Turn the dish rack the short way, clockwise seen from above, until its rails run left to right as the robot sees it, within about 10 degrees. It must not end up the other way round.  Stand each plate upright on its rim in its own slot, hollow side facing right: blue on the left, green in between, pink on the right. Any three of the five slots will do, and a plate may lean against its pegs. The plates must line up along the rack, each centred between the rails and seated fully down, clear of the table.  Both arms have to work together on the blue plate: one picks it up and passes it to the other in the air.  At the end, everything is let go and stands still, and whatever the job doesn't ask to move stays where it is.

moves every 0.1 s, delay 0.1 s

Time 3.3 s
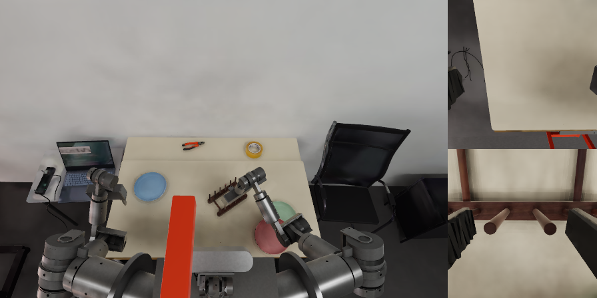C556 R522849398489598514581500559067e581809336 L366834383501600496600499502096e363817333

R499503500
R500503500
R500502500
R500502500
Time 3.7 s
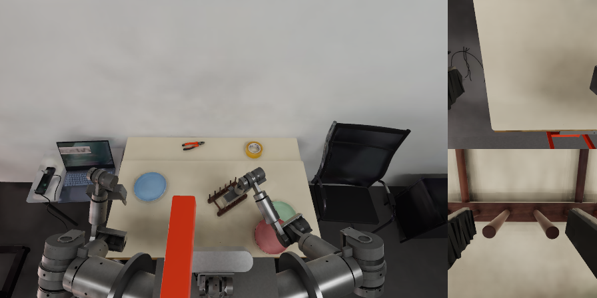C556 R522850398489598514581500559067e581810336 L366834383501600496600499502096e363817333

R500503500
R500503500
R500502500
R500502500
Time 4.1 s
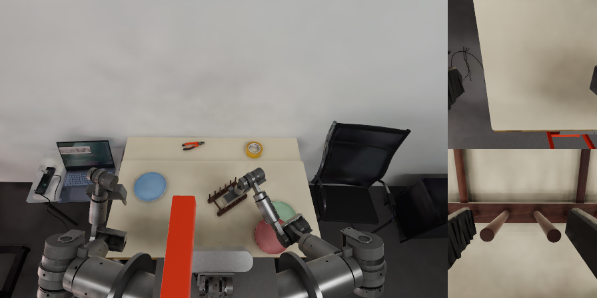C556 R521851398489598514581500559067e581810336 L366834383501600496600499502096e363817333

R500503500
R500503500
R500502500
hold
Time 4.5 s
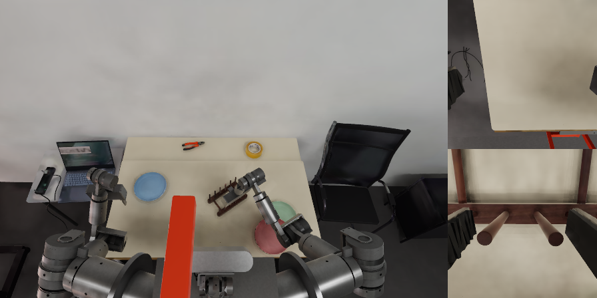C556 R521852399489598514581500559067e581810335 L366834383501600496600499502096e363817333

hold
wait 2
R500501500499500500469
R500501500499500500469
R500500500500500500490
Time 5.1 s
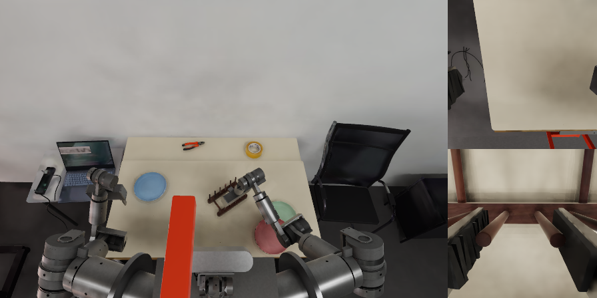C556 R521853398489598514581500559045e581810336 L366834383501600496600499502096e363817333

R500500500500500500492
R498500499500506500492
R495499497500512500492
R494499496499513500490
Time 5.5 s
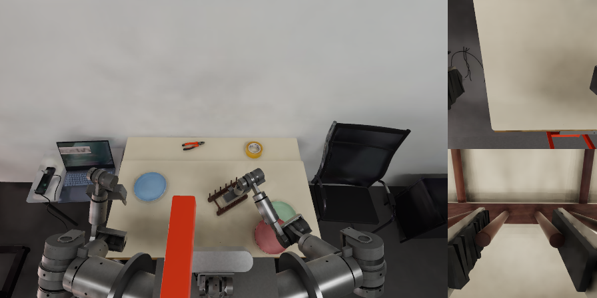C556 R521853398491598515585500553045e580810335 L366834383501600496600499502096e363817333

R495500497499512500490
R497500498500507500490
R497500499500506500490
R496500499500509500490
